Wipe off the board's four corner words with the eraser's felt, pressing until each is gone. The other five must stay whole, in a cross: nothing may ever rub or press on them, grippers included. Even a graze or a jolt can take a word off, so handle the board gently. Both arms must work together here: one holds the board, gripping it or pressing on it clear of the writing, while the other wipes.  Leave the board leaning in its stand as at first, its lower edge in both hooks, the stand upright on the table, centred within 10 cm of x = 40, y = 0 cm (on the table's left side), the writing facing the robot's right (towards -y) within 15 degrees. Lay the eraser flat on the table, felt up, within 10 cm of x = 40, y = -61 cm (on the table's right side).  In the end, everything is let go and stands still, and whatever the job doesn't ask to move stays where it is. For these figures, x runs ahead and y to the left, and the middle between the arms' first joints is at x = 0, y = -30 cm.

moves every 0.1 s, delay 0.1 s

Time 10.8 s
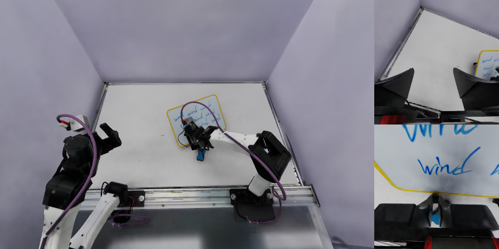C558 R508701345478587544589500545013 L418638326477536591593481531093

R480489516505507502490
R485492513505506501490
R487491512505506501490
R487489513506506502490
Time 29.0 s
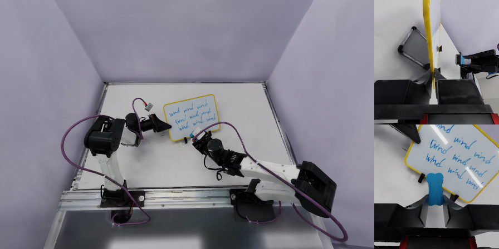C558 R514682344448540575567465565033 L478688368593506537528422443006

R475474508514465500490
R475475508514465500490
R474477508514465500490
R473474509515465501490
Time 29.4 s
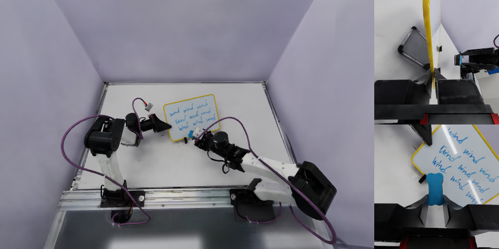C558 R513683346433542561546459578033 L478688368593506537528422443006

R473470511516464502490
R474469511517464502490
R476472511517464502490
R478477509516465500490
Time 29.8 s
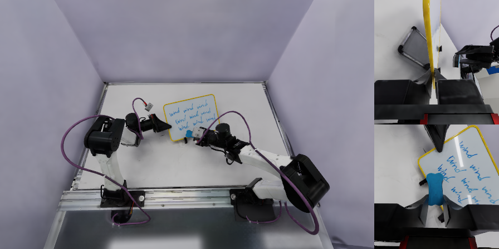C558 R510683350420542544522452585033 L478688368593506537528422443006

R480482507514466500490
R481485507513467500490
R483489508511472501490
R485493508510477502490
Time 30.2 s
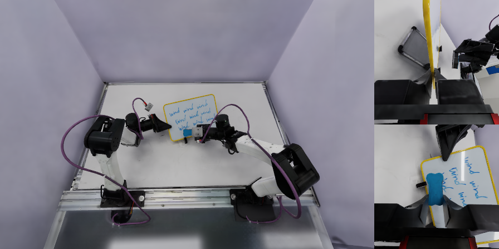C558 R507683354413543525497445584033 L478688368593506537528422443006

R488493505508483503490
R489491505507487504490
R490487507507491505490
R490486510506493506490
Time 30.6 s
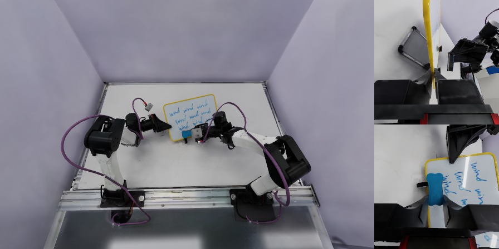C558 R505687354412545515485444581033 L478688368593506537528422443006

R491486511506494506490
R491484511506494507490
R491482512506495507490
R490481512506495508490
